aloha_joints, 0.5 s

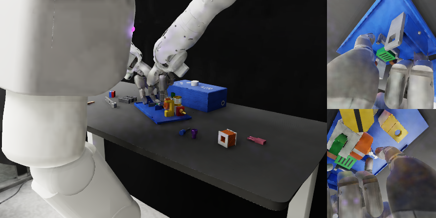R joints 96 -23 -40 94 -121 7 0, 363 -18 50, 10 -19 -98, -44 -89 13, 16, tips -39 -87 193, -36 -107 192, -19 -80 97, 0 -82 92, 20 -87 81. L joints 94 -31 -46 87 -91 -14 -10, 413 65 37, -8 -15 -98, 90 -44 -1, 69, tips -52 62 200, -51 142 200, -17 78 100, 1 80 93, 21 82 84. Camera -416 -699 347, 73 62 -30, 65 -76 0
[1.633, -0.539, -0.798, 1.513, -1.593, -0.236, -0.175, 0.72, -0.052, 0.062, 0.200, -0.051, 0.142, 0.200, -0.017, 0.078, 0.100, 0.001, 0.080, 0.093, 0.021, 0.082, 0.084, 1.673, -0.402, -0.706, 1.635, -2.114, 0.115, -0.006, 0.17, -0.039, -0.087, 0.193, -0.036, -0.107, 0.192, -0.019, -0.080, 0.097, 0.000, -0.082, 0.092, 0.020, -0.087, 0.081]

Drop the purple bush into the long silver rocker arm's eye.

[1.707, -0.589, -0.798, 1.594, -1.585, -0.198, -0.178, 0.74, -0.052, 0.062, 0.200, -0.051, 0.141, 0.200, -0.017, 0.078, 0.100, 0.001, 0.080, 0.093, 0.021, 0.082, 0.084, 1.739, -0.432, -0.684, 1.712, -2.085, 0.162, 0.002, 0.36, -0.043, -0.079, 0.196, -0.039, -0.117, 0.195, -0.019, -0.080, 0.096, 0.000, -0.082, 0.092, 0.020, -0.088, 0.081]
